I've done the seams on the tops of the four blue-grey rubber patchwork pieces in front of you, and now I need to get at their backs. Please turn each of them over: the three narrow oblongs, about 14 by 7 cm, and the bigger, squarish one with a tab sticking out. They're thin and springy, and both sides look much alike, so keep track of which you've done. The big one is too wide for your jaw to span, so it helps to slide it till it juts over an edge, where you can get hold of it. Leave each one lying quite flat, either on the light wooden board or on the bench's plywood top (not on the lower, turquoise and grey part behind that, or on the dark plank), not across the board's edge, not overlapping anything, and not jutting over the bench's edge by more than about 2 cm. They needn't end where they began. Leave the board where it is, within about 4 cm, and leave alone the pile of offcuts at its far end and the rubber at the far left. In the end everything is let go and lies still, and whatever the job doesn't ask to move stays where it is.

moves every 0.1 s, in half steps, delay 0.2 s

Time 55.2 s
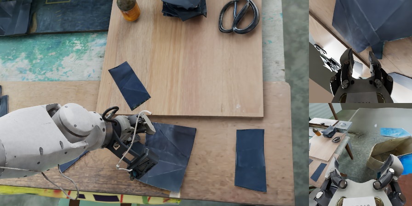C565 R597651321482528594598501519126e600699220 L446718320541588524425547454045e407594266

L499504471
L497504462
L497504460
L497506460
L497506462
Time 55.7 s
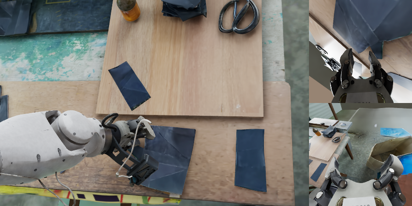C565 R597651321482528594598501519126e600699220 L445718315541588525425548455045e406593264

L497506460
L496506458
L496506458e503490495
L496506458e505490495
L496508458
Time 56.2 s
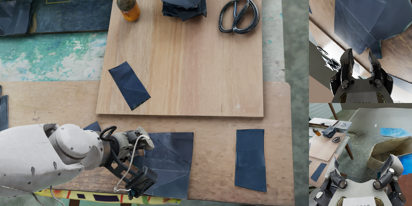C565 R597651321482528594598501519126e600699220 L445717308541587526425549455044e405591262

L496508458
L496508456
L497508454
L497508454
L497508454
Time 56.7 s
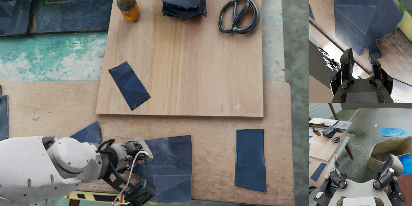C565 R597651321482528594598501519126e600699220 L445717302541587526425549455044e404589260

L497508462
L497508470
L497498477
L496486481
L497484479503498495500
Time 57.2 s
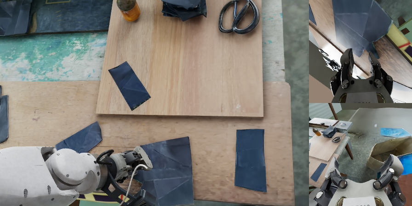C565 R597651321482528594598501519126e600699220 L444717297541588525425548454044e403588258

L499486479511494490500
L499492469509492488500e482500481
L499494471510492486500
L497498470510492486500
L497500468510492486500
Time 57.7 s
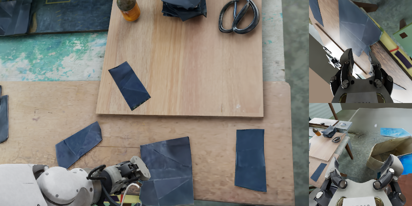C565 R597651321482528594598501519126e600699220 L444714291548581533432558456045e399588254

L497500470509492488500
L497500470509492488500
L497502468510492486500
L497502468508492485500
L497502470507492487500
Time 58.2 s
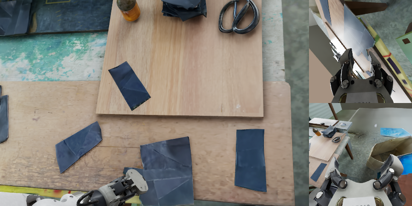C565 R597651321482528594598501519126e600699220 L444714284555571544443571459045e392592250

L496502474507494489500
L498504475507494489500
L497502479507494489500
L496502481504494491500
L496502485506494493500
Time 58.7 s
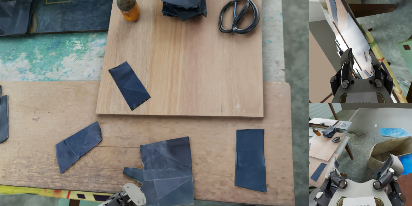C565 R597651321482528594598501519126e600699220 L445713278560562551452578461045e386598247

L495502486505494495500
L495504488503496497500
L496502491503498495500e481514477
L496502491503498495500e480516473
L496500493503496497500
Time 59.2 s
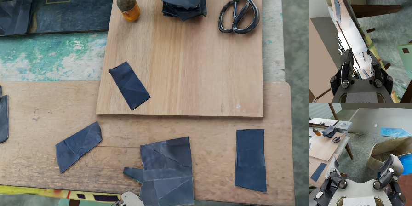C565 R597651321482528594598501519126e600699220 L444714275562557555457582463045e382602243

L497500495503496497500
L499500494503498497500
L498500493503498497500
L496502493503498497500e487514478
L496502493503498497500e485514476
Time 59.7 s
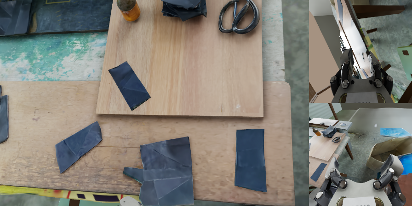C565 R597651321482528594598501519126e600699220 L444713273563553557461585465045e379606239

L497502495503496497500
L497500495503496497500
L497500495505498497500
L496502493505498497500
L496502493
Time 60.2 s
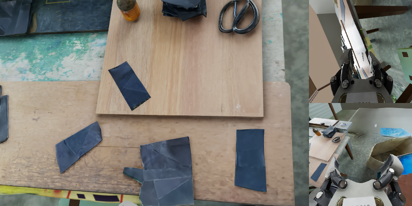C565 R597651321482528594598501519126e600699220 L444713271564549560465587467045e377609235

L495502495500498498500
Le495504488
Le497504489
hold
hold
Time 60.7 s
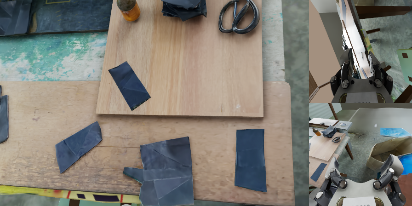C565 R597651321482528594598501519126e600699220 L444713269564547561467588467045e375612232

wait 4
L498508510511500490500
L494514517519500482500
L490514516513498487500
L494512517511498490500
L500508518511500488500
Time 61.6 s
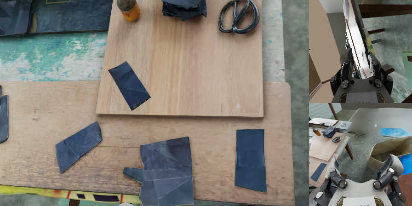C565 R597651321482528594598501519126e600699220 L443716272567535565475594475045e372620226

L497508520511498488500
L501504521508498494500
L506502518505500497500
L508498516505500497500
L505500514
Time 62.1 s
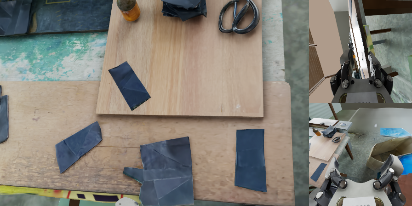C565 R597651321482528594598501519126e600699220 L444717276569527567481596481045e371628220

L507500512
L508498510
L510498509
L511498507
L509496506503500497500
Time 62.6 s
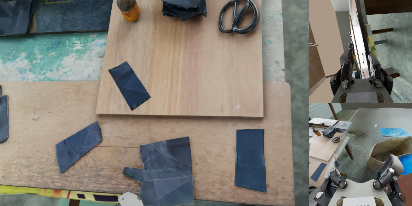C565 R597651321482528594598501519126e600699220 L445717278569526567481597482045e370631218

L509496506
L505498505
L505498505
L507500506
L509498506
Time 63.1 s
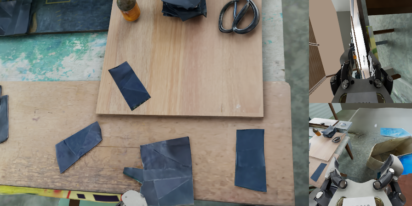C565 R597651321482528594598501519126e600699220 L447717279569525568482597483045e370633217

L509498506
L509496504
L509496504
L509496504
L509498504
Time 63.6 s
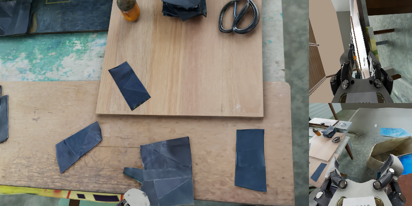C565 R597651321482528594598501519126e600699220 L448717280569525568482597483045e371634216

L505496503
L503496505
L501496504
L501496504
L501496504
L501496504
L501496504
L501496504
L501496504
L501496504
L501496504
L501496504
L501496504
L501496504500500500460
L501494504500500500460
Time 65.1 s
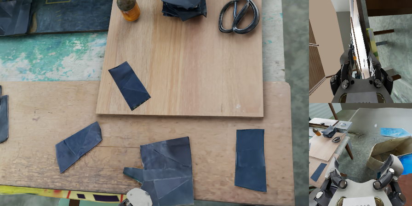C565 R597651321482528594598501519126e600699220 L449718280570525567482597482040e371634216

L501486504502500499467
L500482508502498499486
L501488496
L501484494
L503482503500502498500
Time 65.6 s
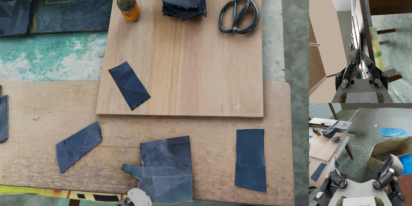C565 R597651321482528594598501519126e600699220 L449715282569524568483597483002e370633217

L507484512
L510484519
L512482519502500499499
L510480519
L510482519
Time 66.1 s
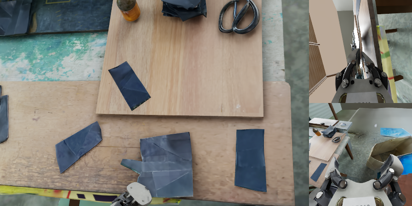C565 R597651321482528594598501519126e600699220 L450711285569523568484597484002e371630219

L510482517502500499499
L509486513
L507488512
L508486516
L512482519
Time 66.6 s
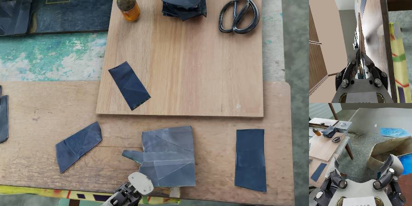C565 R597651321482528594598501519126e600699220 L452707290569521569485598485002e371630220

L512480519502500499499
L512480519
L510484519
L510482519502500499499
L509486513
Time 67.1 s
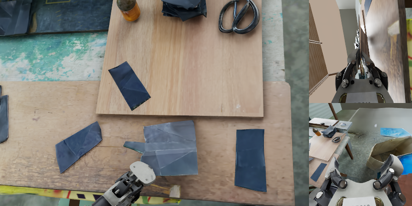C565 R597651321482528594598501519126e600699220 L454702296569520570486598486002e371630220

L509486513
L511486515500500498499
L510482519
L510482519501500496499
L512480519
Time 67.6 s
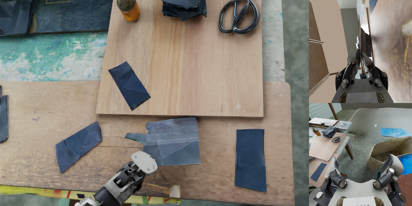C565 R597651321482528594598501519126e600699220 L456698301568518571487598487002e371631220

L512482519
L511480521502500499499
L507486514
L507488514
L508486516500500498499
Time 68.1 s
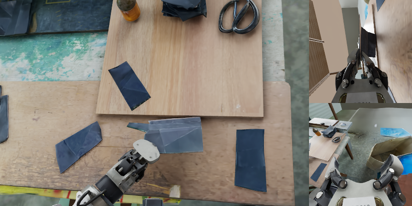C565 R597651321482528594598501519126e600699220 L458693306568516571489599489002e371634219

L509480521
L509482521502500499499
L509482521e502526492
L509482521502500499499
L507482520
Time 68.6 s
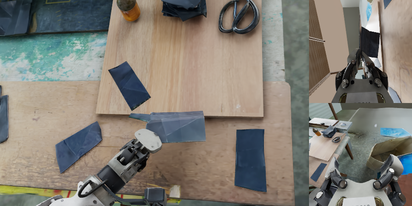C565 R597651321482528594598501519126e600699220 L460689310568514571490599490002e371637219

L505490514500498498499
L507488514
L508488518500500498499
L509482521
L507482522502498499499
